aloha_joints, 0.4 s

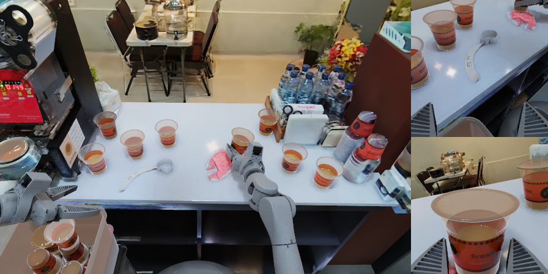R joints -68 -4 -5 -116 25 -47 -17, 696 -163 36, 92 8 -38, 0 -98 -20, 87. L joints 124 56 -61 -127 -43 45 -50, 411 355 89, 57 -48 -67, -65 -76 -1, 119. Camera -41 -8 787, 73 -2 -68, -1 -100 2
[2.165, 0.973, -1.057, -2.220, -0.755, 0.786, -0.872, 0.99, -1.191, -0.069, -0.093, -2.023, 0.430, -0.823, -0.298, 0.72]

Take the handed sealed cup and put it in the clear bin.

[2.165, 0.973, -1.057, -2.220, -0.755, 0.786, -0.872, 1.00, -1.189, -0.071, -0.098, -2.020, 0.423, -0.815, -0.296, 0.62]
